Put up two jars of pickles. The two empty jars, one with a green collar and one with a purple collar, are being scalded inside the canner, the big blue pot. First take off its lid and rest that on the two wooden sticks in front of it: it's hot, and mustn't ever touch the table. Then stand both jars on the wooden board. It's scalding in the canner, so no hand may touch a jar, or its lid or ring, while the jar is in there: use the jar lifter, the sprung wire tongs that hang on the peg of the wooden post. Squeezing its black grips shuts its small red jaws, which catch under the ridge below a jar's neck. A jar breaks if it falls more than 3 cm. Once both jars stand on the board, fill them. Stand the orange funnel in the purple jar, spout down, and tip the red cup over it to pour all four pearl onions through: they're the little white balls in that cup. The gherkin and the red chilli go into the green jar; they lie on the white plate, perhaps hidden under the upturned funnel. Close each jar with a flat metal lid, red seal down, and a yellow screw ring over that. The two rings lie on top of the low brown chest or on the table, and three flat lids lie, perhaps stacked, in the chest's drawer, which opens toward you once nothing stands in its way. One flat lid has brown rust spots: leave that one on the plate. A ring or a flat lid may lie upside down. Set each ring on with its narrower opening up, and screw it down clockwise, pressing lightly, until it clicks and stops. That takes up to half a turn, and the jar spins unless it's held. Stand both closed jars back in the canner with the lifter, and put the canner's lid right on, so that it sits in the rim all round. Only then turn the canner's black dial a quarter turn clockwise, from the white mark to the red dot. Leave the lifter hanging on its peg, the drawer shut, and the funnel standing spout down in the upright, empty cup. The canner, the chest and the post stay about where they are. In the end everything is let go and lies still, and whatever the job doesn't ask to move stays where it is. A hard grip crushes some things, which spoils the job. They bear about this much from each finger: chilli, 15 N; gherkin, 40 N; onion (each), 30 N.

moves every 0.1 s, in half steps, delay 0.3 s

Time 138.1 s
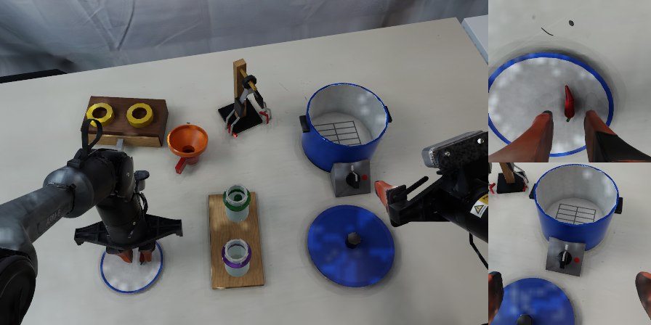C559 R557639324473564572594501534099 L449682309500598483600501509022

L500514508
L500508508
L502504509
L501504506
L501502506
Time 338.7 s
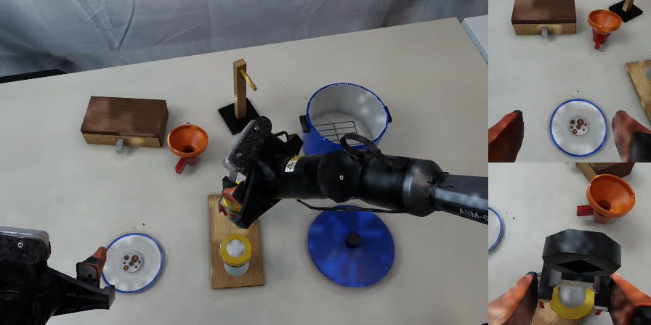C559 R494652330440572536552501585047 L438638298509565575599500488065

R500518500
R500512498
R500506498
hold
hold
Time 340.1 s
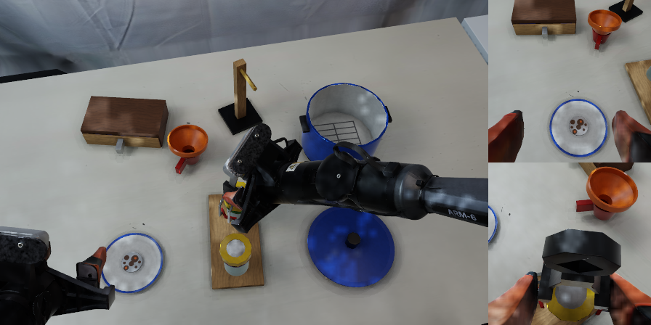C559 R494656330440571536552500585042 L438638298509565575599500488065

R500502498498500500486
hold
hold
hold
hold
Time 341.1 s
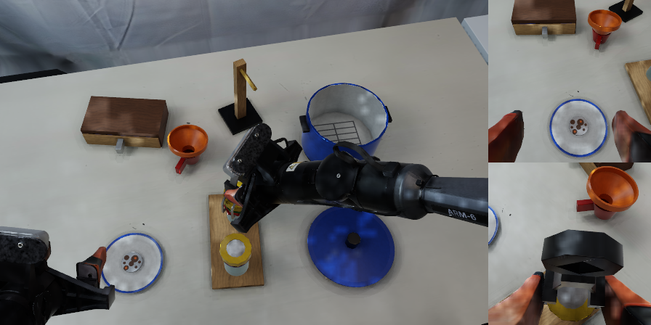C559 R494656329440572535553502585037 L438638298509565575599500488065

R557404576511534507490
R554420570509532506490
R534438549509522506490
R536440551511522507490
R542440559511526507490
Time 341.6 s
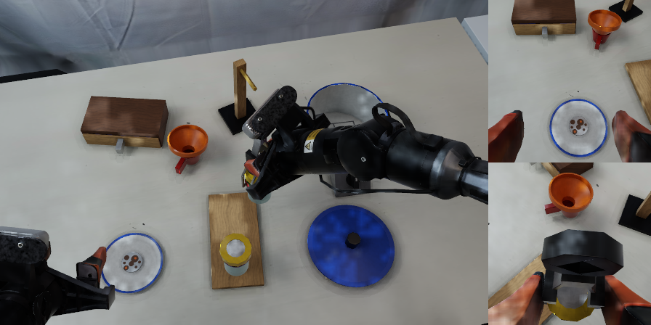C559 R505643338449575542567503574037 L438638298509565575599500488065

R551434567511530507490
R555432572513532507490
R555432572513532507490
R556434570513532507490
R556436570513532505490
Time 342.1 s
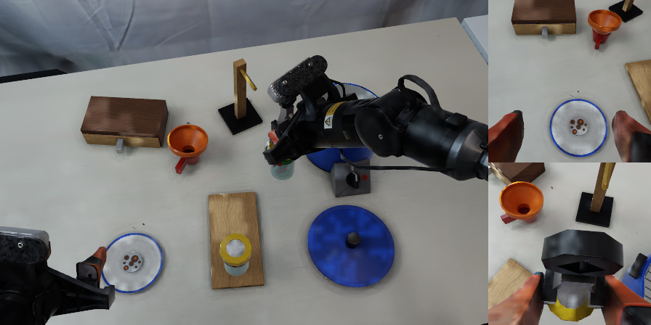C559 R513639346458576550579503562037 L438638298509565575599500488065

R560442571511532505490
R556450570509530504490
R558460571509532504490
R560464571510532502490
R556466568510530502490
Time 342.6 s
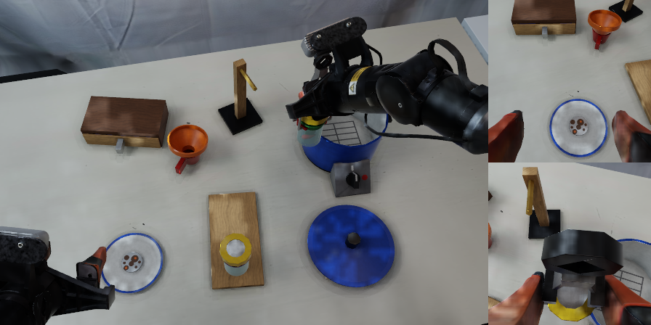C559 R525632358471575560591502542037 L438638298509565575599500488065

R554470568510522502490
R552474567512516503490
R543492557512508503490
R529504545512502503490
R509520533512496503490
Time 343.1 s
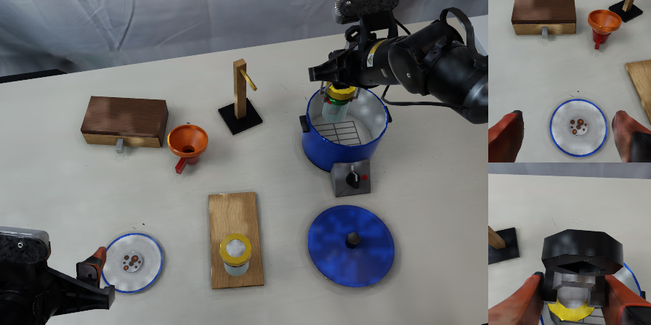C559 R537631370485575564598502521037 L438638298509565575599500488065

R497534522511496505490
R492548517511496505490
R490546516511496505490
R492526517514496503490
R492516517514496503490
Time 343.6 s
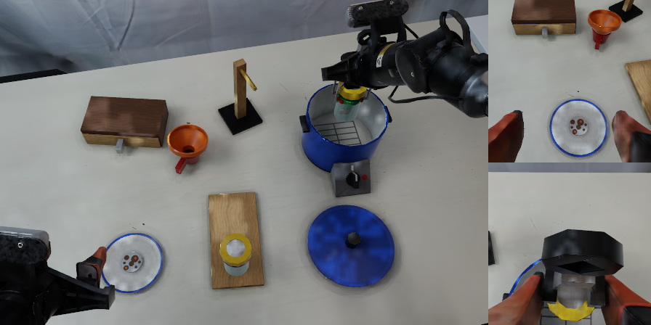C559 R543640375487576564598501518037 L438638298509565575599500488065

R492510519514496503490
R490508518514496503490
R490506516512496503490
R489500514512496503490
R487490513511496505490
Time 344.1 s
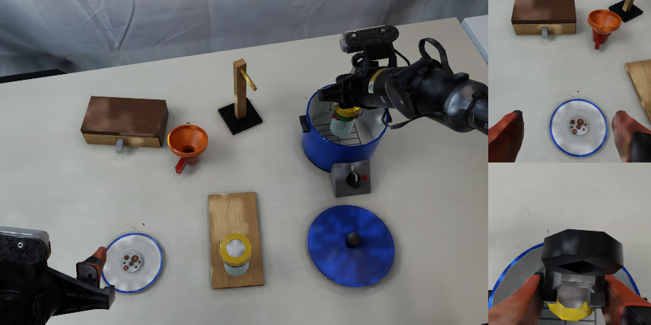C559 R544651375487575564598501518037 L438638298509565575599500488065

R487490513511496505490
R487494511511494505490
R487498511509494504490
R488504509508494502490
R490502506506496501490
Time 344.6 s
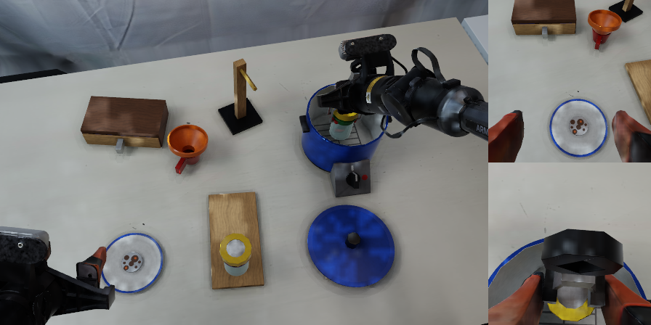C559 R544655375488574566598501517037 L438638298509565575599500488065

R491502504
R491502502
R491502502
R492502500
R492502500
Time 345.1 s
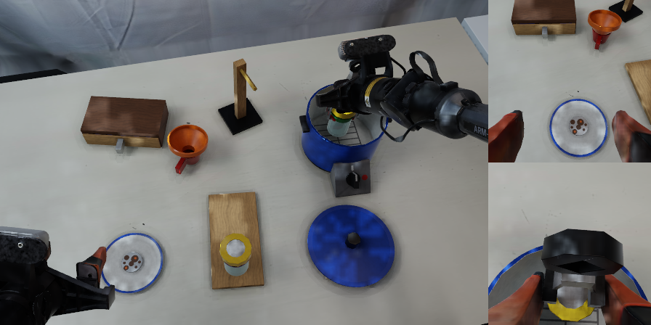C559 R543655376487572568598501518037 L438638298509565575599500488065

R492502500
R494502501
hold
hold
hold
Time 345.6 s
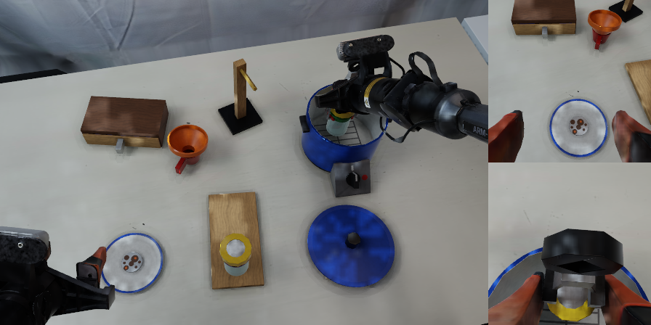C559 R543655377486571569598501519037 L438638298509565575599500488065

R500500500500500502514
R500500500500500502508
hold
R500490502
R499488504
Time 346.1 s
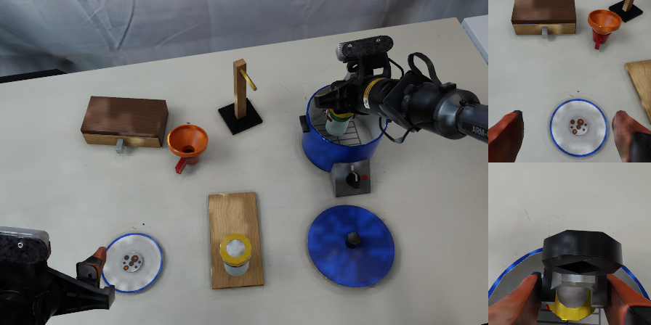C559 R542656377485572568598501520044 L438638298509565575599500488065

R499488504
R499488504
R500462502
R500434502
R500400500
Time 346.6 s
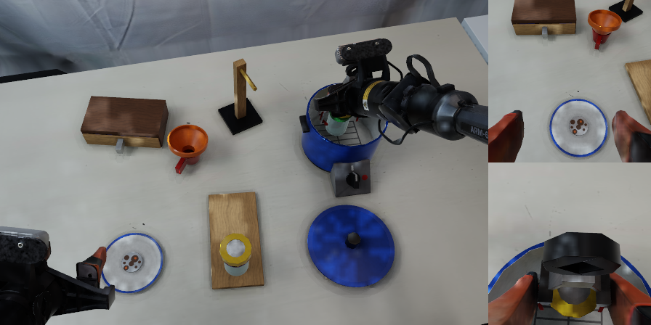C559 R542657376485572567598502520047 L438638298509565575599500488065

R501382496
R485408468498490498500
R470440444497480497500
R460470433497474497500
R453494426497472497500
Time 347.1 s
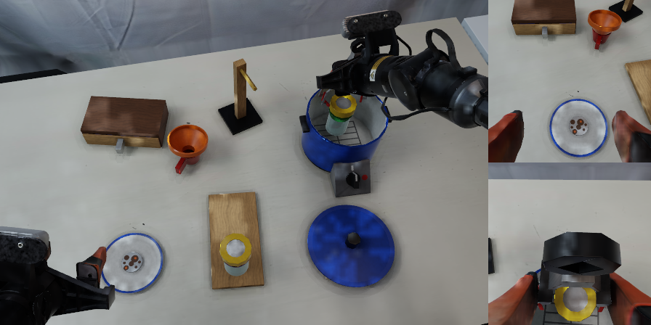C559 R541641377484570569598503521046 L438638298509565575599500488065

R452508423497470497500
R450516421497470497500
R465510445496478499500
R463506446498478500500
R458506441500476500500
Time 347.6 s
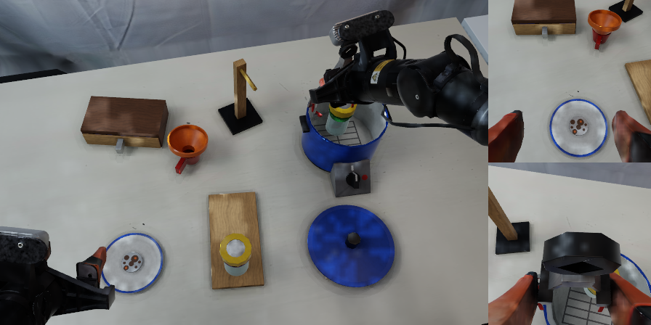C559 R533635364472571565592501538046 L438638298509565575599500488065

R450510429500472500500
R464508449500480500500
R464506449500480500500
R460504442502476500500
R450506429502470500500
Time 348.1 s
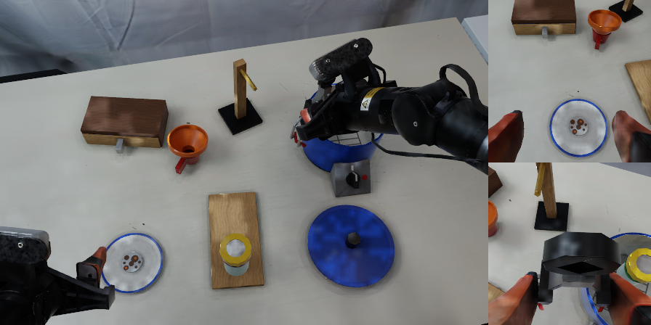C559 R525637352462572558584502554046 L438638298509565575599500488065

R464506449500478500500
R464506449500480502500
R460506442500478502500
R451508427500472500500
R465506447500478500500
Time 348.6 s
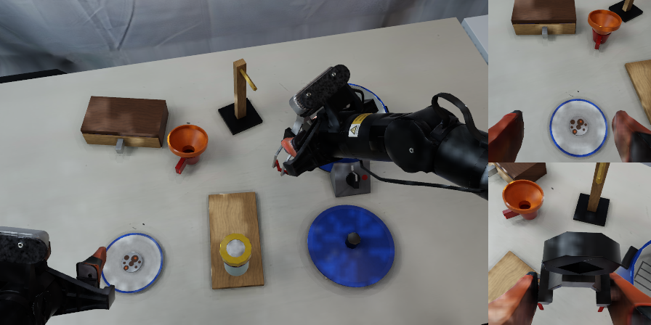C559 R517638341453572551574501567046 L438638298509565575599500488065

R465506447500478500500
R462508442500476500500
R453510428500472500500
R467508447500480500500
R466506449500480502500
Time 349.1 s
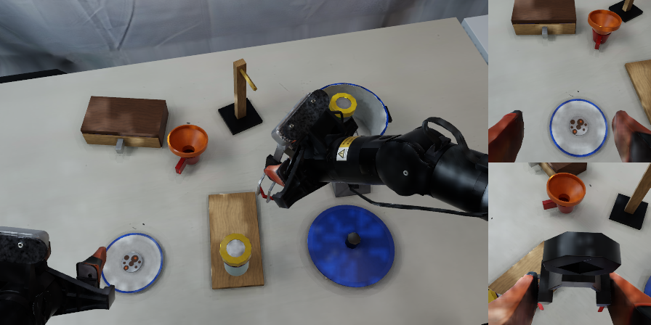C559 R508640329444572541561502579046 L438638298509565575599500488065

R463506445500478502500
R458506439500476502500
R465506447500480500500
R473512457500484500500
R479518467500488498500
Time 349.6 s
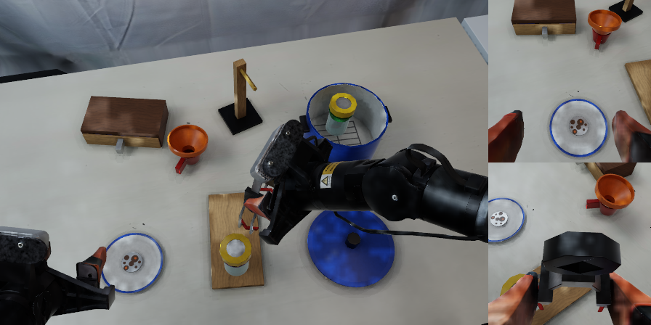C559 R501641319438571533548502588046 L438638298509565575599500488065

R482522471498488498500
R484524478498492498500
R488522481498492498500
R491520484498494498500
R491520484498494498500
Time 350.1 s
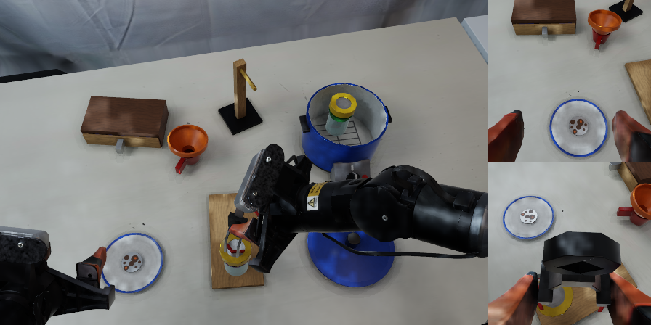C559 R496642311434570526538501593046 L438638298509565575599500488065

R491520484497494497500
R491520484497494497500
R496518489
R499516494
R501514496
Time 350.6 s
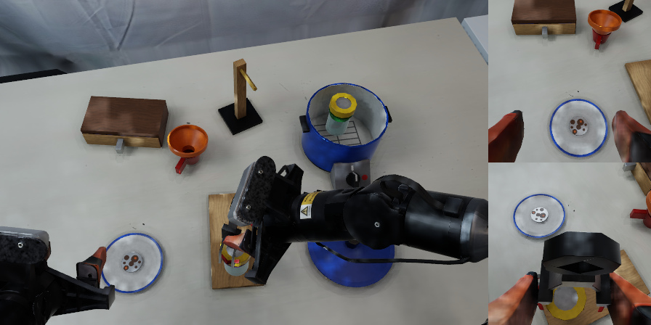C559 R493643308433570523534501594046 L438638298509565575599500488065

R500512498
R500512498
R500512498
R500510498
R500506498
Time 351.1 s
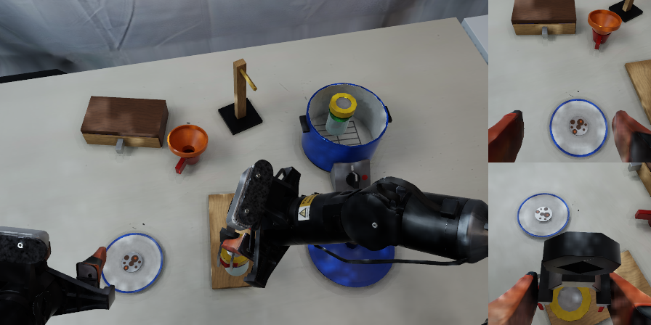C559 R493644307432570522532502595046 L438638298509565575599500488065

hold
hold
hold
R500516500500506500500
R500530498500512500500
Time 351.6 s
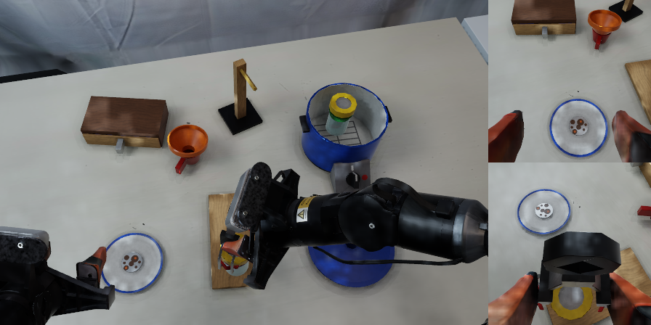C559 R493646307433571521532502595046 L438638298509565575599500488065

R500536498498514500500
R502530500500512500500
R502522502502506500500
R500518502
R500518502
R500518502
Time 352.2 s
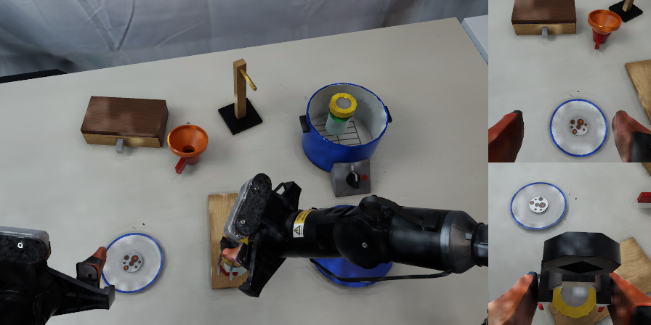C559 R493651306435572525539503592046 L438638298509565575599500488065

R500516502
R500516500
R498510500
R498504500
hold
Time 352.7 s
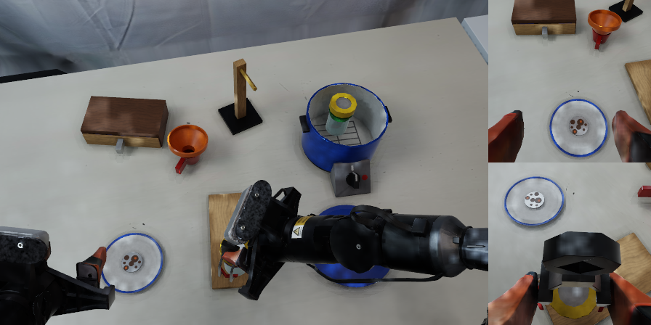C559 R493655306435572526540502592046 L438638298509565575599500488065

hold
hold
R502500500500498500476
R502500498500500500476
R500502498498500500486
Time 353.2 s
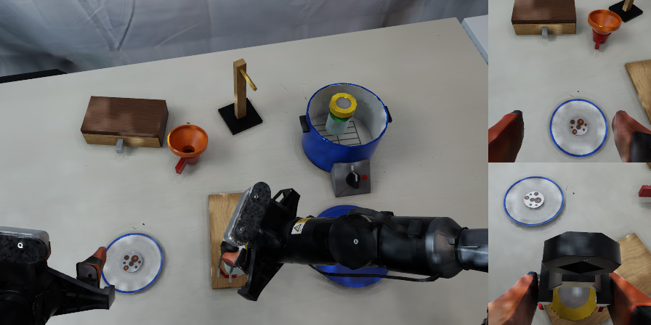C559 R493656306435571526540502592046 L438638298509565575599500488065

R500500498498500500486
R500500498498500500486
hold
hold
hold
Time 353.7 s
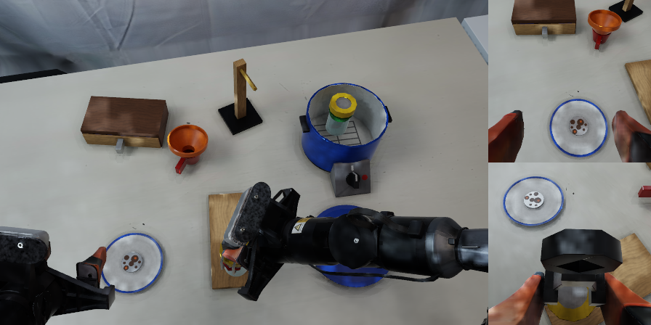C559 R493656306435571527540502592036 L438638298509565575599500488065

hold
hold
R502474500
R503448503
R526430530502516500490
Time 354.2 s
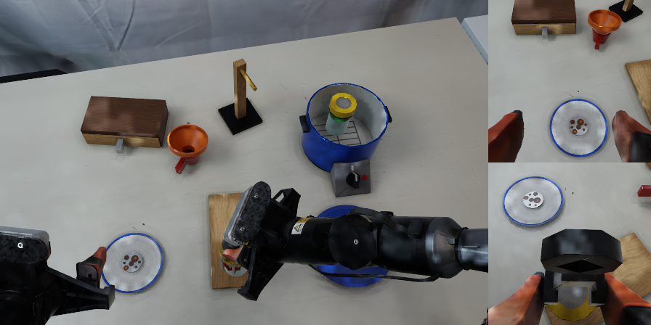C559 R493656306435571527540502591036 L438638298509565575599500488065

R545416565505534503490
R554424586507546506490
R554436586506544508490
R543448571506536510490
R542450567506534510490
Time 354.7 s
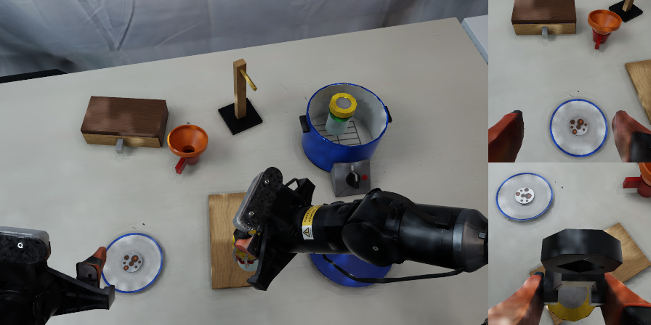C559 R499649309441575530548503588036 L438638298509565575599500488065

R542448569506536510490
R538448566508534510490
R540448567508534508490
R542448569508534508490
R539448564508532508490
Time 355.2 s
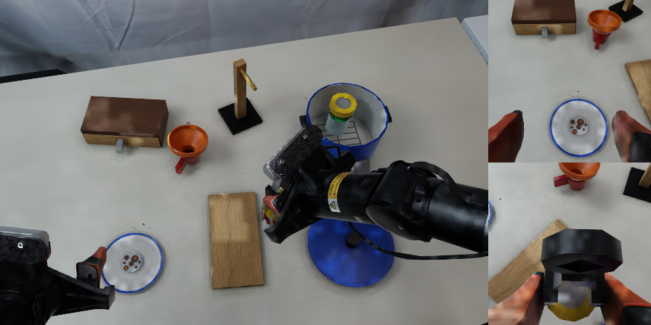C559 R510644322452575545570502572036 L438638298509565575599500488065

R542448567508532508490
R544448569508534508490
R541450565506532508490
R543452565506532508490
R546456568507534506490
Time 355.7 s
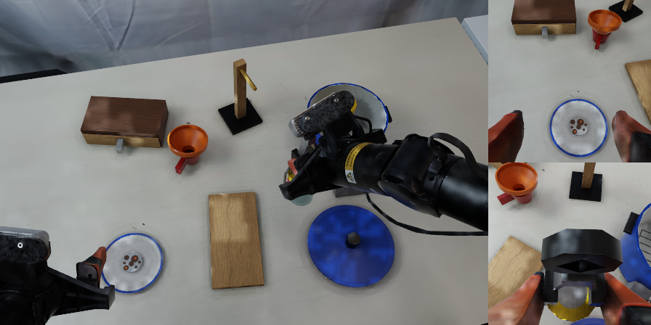C559 R520639333464575556585501553036 L438638298509565575599500488065

R543460565507530506490
R545460565505532503490
R548458568505534503490
R543460563505532503490
R547466566507526504490
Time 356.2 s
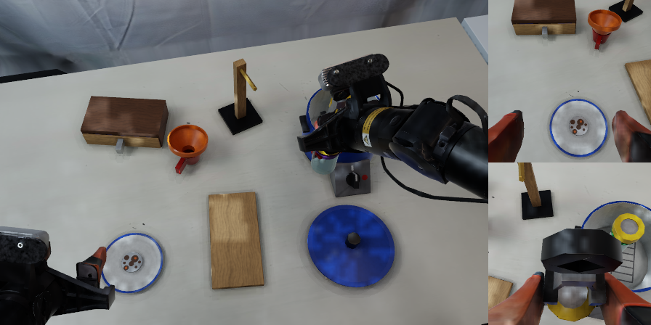C559 R530634344478574563595501531036 L438638298509565575599500488065

R548470568507520504490
R541490563507512504490
R531508552507504504490
R510528535507498504490
R497544524507496506490
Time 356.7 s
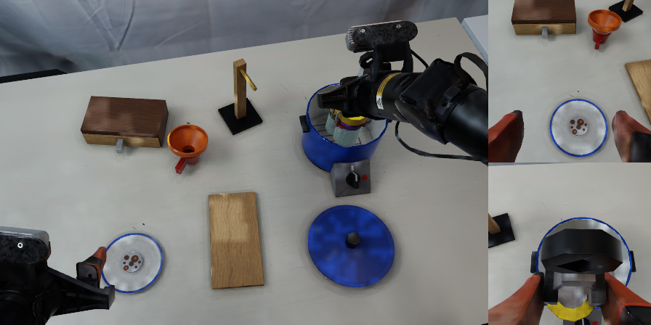C559 R541630356492574567599501511036 L438638298509565575599500488065

R489560514507496506490
R491560514507496504490
R489540514507496504490
R487530513509496504490
R485524513509496506490
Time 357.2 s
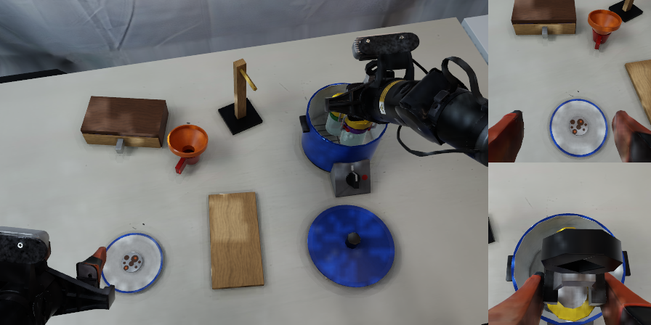C559 R545641360494575566600501509036 L438638298509565575599500488065

R485524511507496506490
R486522509505494505490
R486516507505494505490
R484508507505494505490
R484506507505494505490
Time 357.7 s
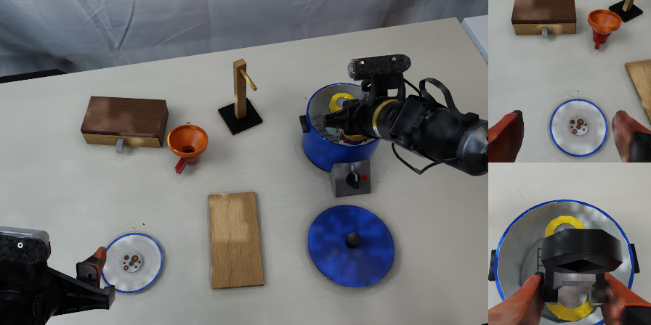C559 R545650360495574567600500508036 L438638298509565575599500488065

R485506505505496505490
R487508505503496505490
R487510503503496505490
R487506503503494503490
R487502503503494505490
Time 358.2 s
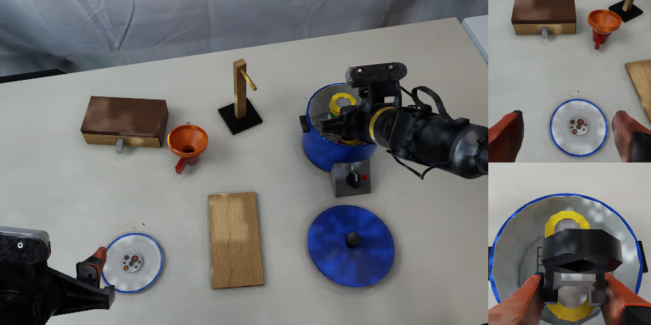C559 R545654361494573568600501508036 L438638298509565575599500488065

R487502501502494502490
R488502499
R488502499
R490502500
R490502500
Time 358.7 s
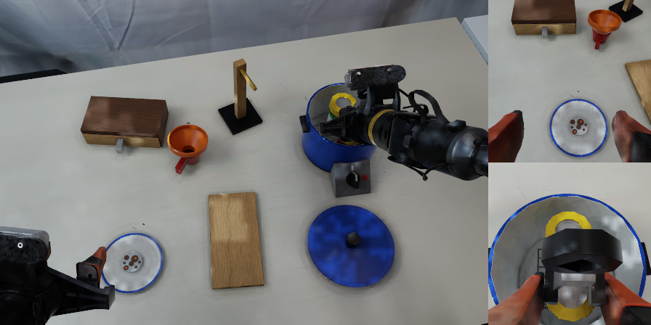C559 R545655361493572569600501509036 L438638298509565575599500488065

R492502500
R496502499
hold
hold
hold
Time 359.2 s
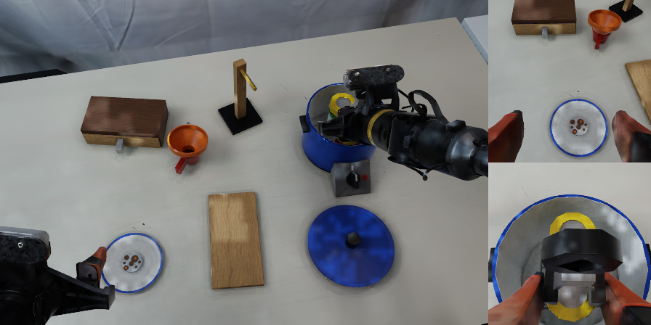C559 R544655361492572569599502511036 L438638298509565575599500488065

hold
R500500500500500500514
R500500500500502500509
hold
hold
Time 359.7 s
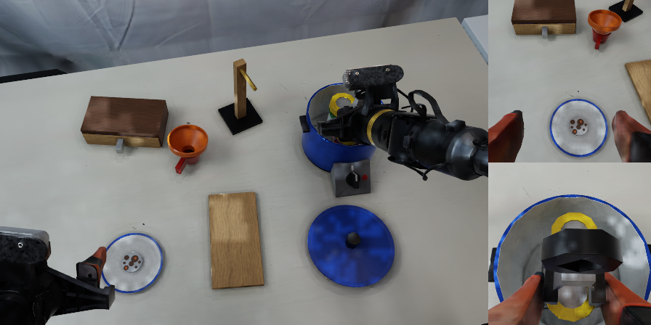C559 R544655361491572569599502511038 L438638298509565575599500488065

R506498501
R504498501
R504470501
R504442501
R502406500
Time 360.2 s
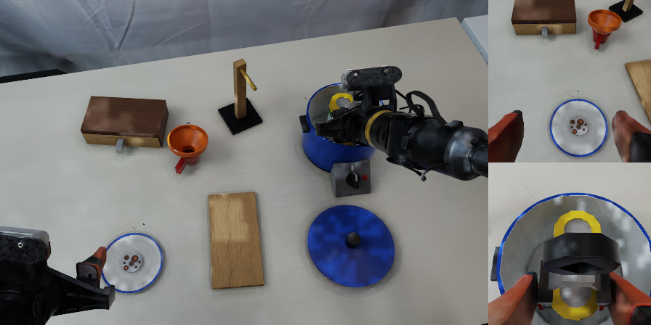C559 R543655361491572569599503511047 L438638298509565575599500488065

R500380502
R494366499502498502500
R492360498
R464380498500484502500
R439404498500474502500
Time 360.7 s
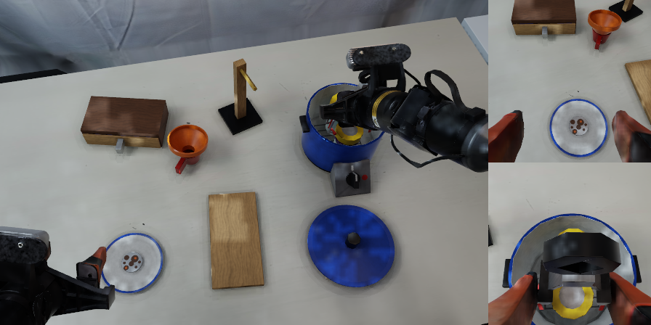C559 R543642362492572569599501510047 L438638298509565575599500488065

R420456498500468500500
R412498501500466500500
R415528503498468500500
R416538508500470500500
R414534509503470503500
